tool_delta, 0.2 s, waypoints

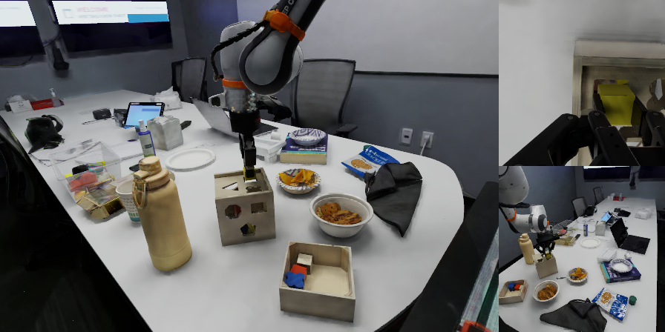R -27 320 664, -1 100 0, 14 1 -99, 29. Camera 476, -3 42 91, 100 8 0

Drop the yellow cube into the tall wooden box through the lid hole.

R501500499500500500475
